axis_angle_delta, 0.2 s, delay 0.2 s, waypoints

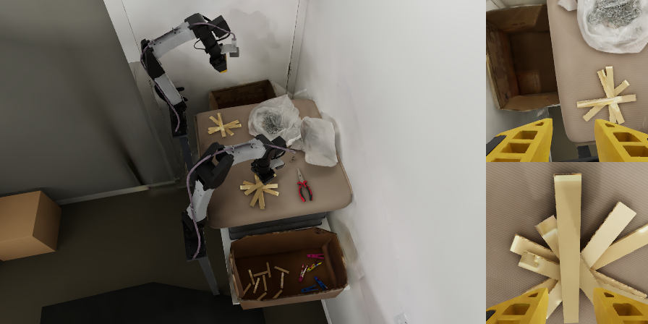R 327 -144 59, 1 0 -100, 39 -92 0, 32. L 261 338 277, 38 -9 -92, -15 -99 3, 32. Camera 107 -809 1262, 11 53 -84, 98 -21 0

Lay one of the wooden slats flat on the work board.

right position: -1.0 -0.4 -3.6; rotation: -0.37 0.82 -0.44 1.3; gripper: 3.2
left position: -1.7 -3.4 -3.8; rotation: 0.02 0.21 -0.98 20.8; gripper: 3.2
